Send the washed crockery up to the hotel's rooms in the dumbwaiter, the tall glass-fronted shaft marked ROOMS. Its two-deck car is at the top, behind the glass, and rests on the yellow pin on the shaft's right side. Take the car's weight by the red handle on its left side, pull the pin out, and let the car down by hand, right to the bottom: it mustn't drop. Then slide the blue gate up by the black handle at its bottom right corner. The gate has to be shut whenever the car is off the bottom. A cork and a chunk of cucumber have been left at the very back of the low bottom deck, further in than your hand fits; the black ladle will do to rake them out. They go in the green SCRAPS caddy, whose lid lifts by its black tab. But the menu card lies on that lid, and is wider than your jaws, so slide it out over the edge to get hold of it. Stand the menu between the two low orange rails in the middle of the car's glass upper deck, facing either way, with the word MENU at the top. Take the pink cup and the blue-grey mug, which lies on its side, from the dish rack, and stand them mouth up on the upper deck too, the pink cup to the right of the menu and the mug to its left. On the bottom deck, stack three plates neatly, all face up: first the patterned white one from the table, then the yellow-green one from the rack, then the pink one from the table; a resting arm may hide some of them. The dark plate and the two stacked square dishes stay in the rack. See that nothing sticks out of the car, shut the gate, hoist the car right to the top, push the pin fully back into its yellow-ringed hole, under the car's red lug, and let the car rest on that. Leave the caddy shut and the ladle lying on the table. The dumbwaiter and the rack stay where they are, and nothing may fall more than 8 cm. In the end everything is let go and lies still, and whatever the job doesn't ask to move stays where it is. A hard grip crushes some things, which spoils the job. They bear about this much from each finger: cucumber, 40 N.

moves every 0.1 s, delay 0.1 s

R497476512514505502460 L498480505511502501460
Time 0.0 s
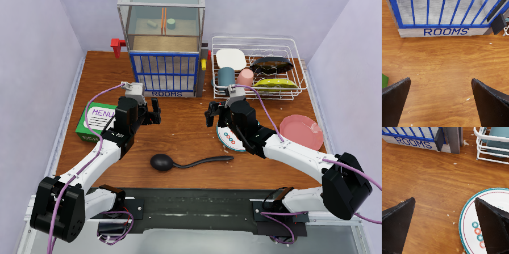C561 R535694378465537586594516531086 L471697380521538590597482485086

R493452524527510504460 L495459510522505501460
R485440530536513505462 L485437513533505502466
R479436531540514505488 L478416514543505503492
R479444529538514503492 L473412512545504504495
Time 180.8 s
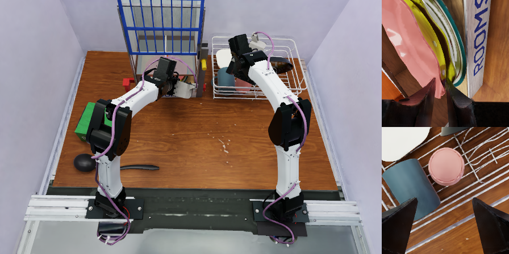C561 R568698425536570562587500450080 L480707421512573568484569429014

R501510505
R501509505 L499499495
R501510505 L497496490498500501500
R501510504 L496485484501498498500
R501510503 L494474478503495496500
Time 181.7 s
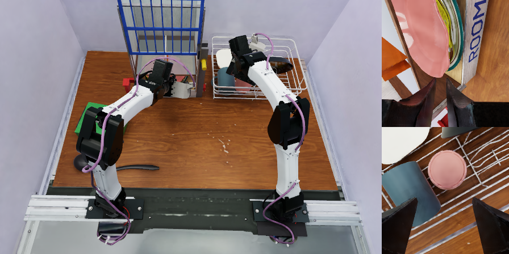C561 R569701427535571561586500450080 L477700413512568572498573432014

R508508514 L513505492514465455500
R507509514 L513510495514464451500
R505508514 L512506496515465447500
R504507514 L513502498517466444500
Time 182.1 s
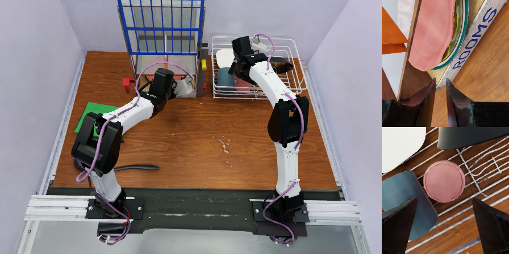C561 R572705431536571561586500450080 L480704409511556582544571445014

R504506514 L514500498518469442500
R504506514 L514498498519471441500
R504504512 L513502496517474443500
R503502510 L512507494515477446500
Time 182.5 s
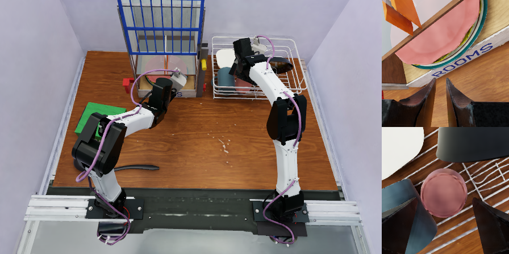C561 R574710434536571561587499450080 L482707409508540591586544473014

R501499507 L509515492510482456500
R500495505 L507522490506486466500
R499494503 L505516491503491478500
R499495502 L505508492503494486500
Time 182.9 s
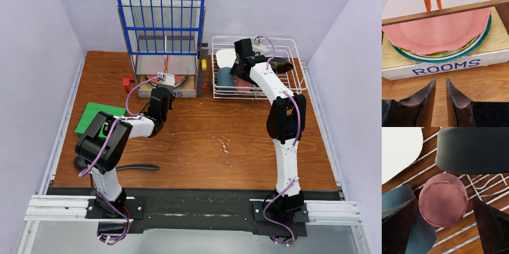C561 R575711436535571561587500450080 L484712408505529596599507493014

R499495502 L504503493502496492500
R499495502 L503503493502498495500
R499495501 L502507492
R499496501 L501508491
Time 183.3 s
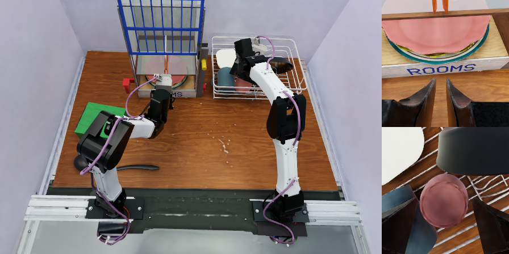C561 R575711436535570562587500450080 L485711408505526596600501495014

R499497500 L501508492
R500498500 L501505495
R500498500
R500498500
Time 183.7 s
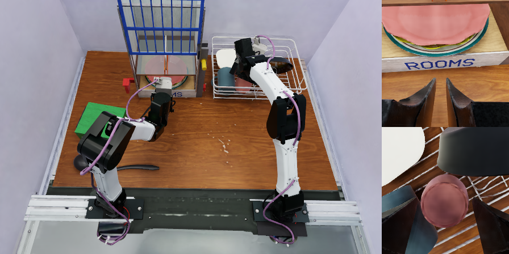C561 R575711436535570562587500450080 L485712406504526596600499496014

R500498500
R500498500 L499502500
R500498500
R499498500
R500498500
R500498500
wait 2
L500505502498501501517
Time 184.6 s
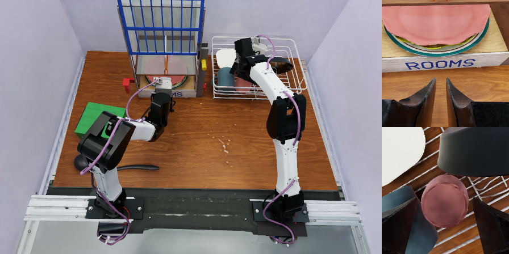C561 R575711436535570562587500450080 L485712406504526597600499496014

L500510503496501502517
L500509503496501501512
L499505504
L499499504
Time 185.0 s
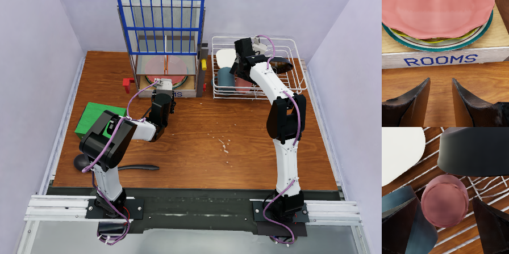C561 R575711436535570562587500450080 L485716406504529596600501496030

L500496505
L499495505
L499496505
L500495505
L501494505
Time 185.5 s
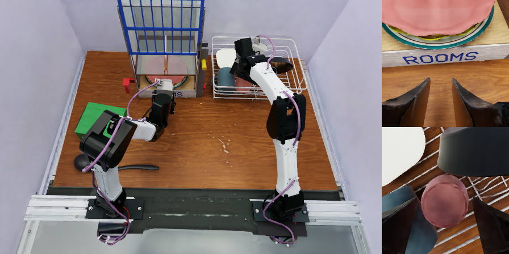C561 R575711436535570562587500450080 L485716406504530595600501495030

L501491509502500500500
L501489513503500500500
L499491519
L498496523
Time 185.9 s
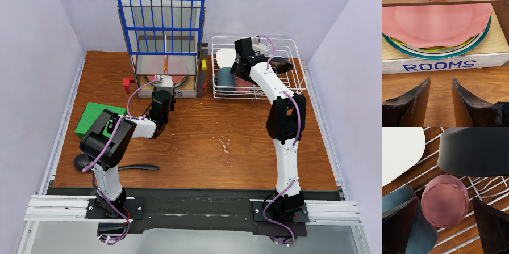C561 R575711436535570562587500450080 L485713410504527596600499496030

L498500522
L499503519
L500502517
L500500518501501501500
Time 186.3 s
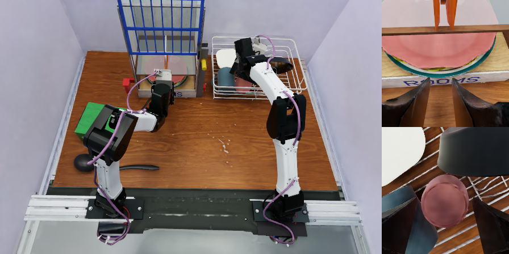C561 R575711436535570562587500450080 L484713416504528596600499496030

L500497517
L499494516
L500493510
L501493507
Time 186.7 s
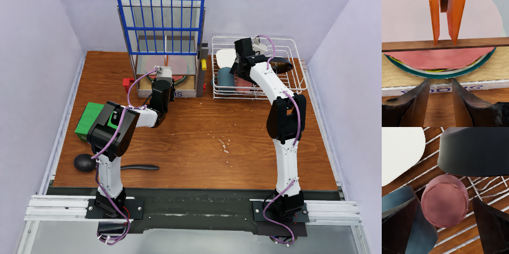C561 R575711436535570562587500450080 L484714421504529596600500496030

L501493504
L501493503
L501493503
L501493503
L501493504
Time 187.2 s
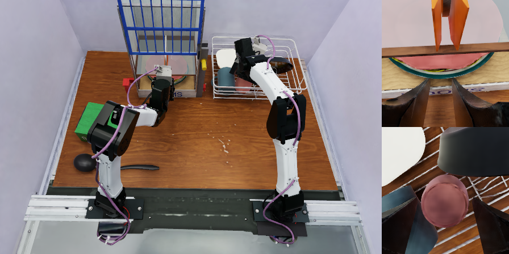C561 R575711436535570562587500450080 L484714421504529596600500496030

L501493503
L501494503
L500495502
L500495502
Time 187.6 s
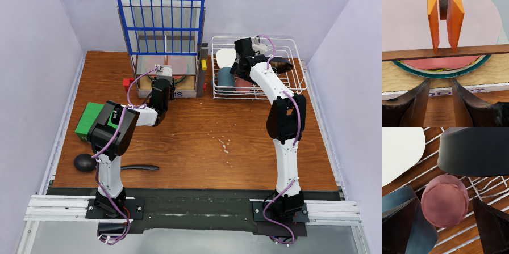C561 R575711436535570562587500450080 L484714421504528596600501495030

L501495502
L501496501
L501497501
hold
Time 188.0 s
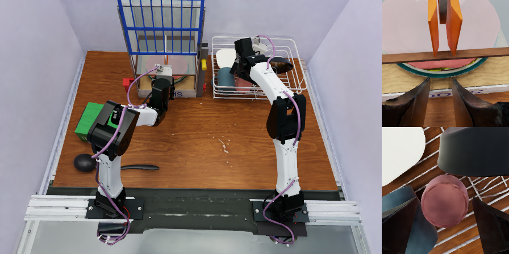C561 R575711436535570562587500450080 L484713422504527596600500495030

hold
hold
R500499500499500500460 L499498494501498499500
R500500500499500500460 L498497487502497499500
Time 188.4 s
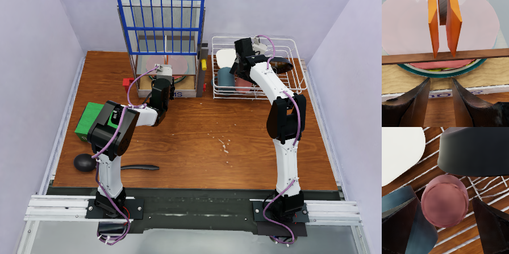C561 R575711436535570562587500450069 L484713422504527596600500495030

R500499500499500500460 L498496475502496497500
R500502500499500500460 L499496463502495495500
R500503500499500500460 L509492453502495490500
R500503500499500500460 L518487451504495484500
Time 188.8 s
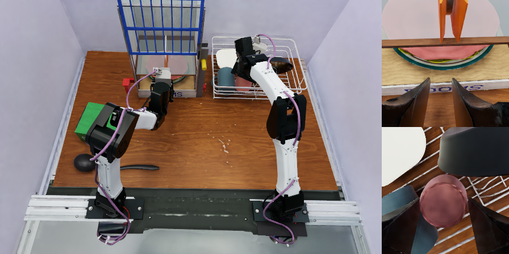C561 R575709436535570562587500451067 L484711416503524597600497498030

R501500497498501499490 L530483457506495477500
R501497494 L537482463507494472500
R501487490 L541482469506494468500
R501478486500501499490 L542481470506495465500
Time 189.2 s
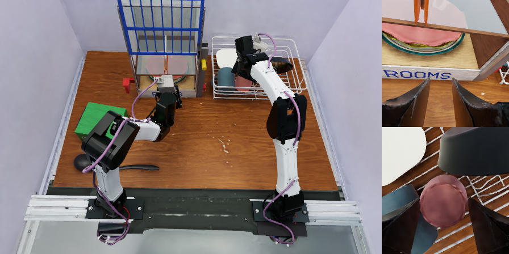C561 R575708435535571561587499451067 L497704406506513599597474497030

R499462483503501499490 L540482471505495464500
R497445481507501499490 L540482472504496463500
R494434477511502502490 L540484473503497463500
R488433473512502504490 L542485475503498462500
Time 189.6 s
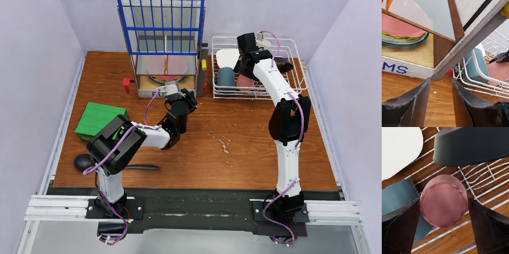C561 R575697432534569563587502451067 L512695399508502600581442495030

R477438471513502514490 L543487478502499462500
R469445471513502523490 L545489479501500463500
R469465474509504536490 L544491478499501463500
R470482476505505546490 L545490478499502463500
